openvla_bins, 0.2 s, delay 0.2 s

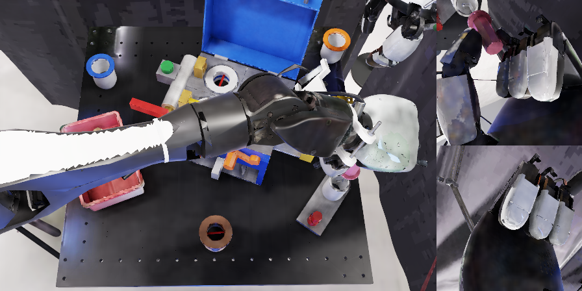R 250 -167 718, -66 31 69, 1 92 -40, 42, tips 31 104 73, 33 37 79, 25 75 6, 39 75 -6, 52 74 -22. L 196 24 638, 5 53 85, 98 -18 6, 18, tips 23 -89 67, 22 -44 70, 23 -72 9, 39 -70 -3, 56 -67 -12. Camera 721, 1 -40 -92

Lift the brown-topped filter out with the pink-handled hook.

128 128 128 128 128 128 126 128 128 128 128 128 128 128 128 128 128 128 128 128 128 128 128 131 134 129 128 128 0 128 128 128 128 128 128 128 128 128 128 128 128 128 128 128
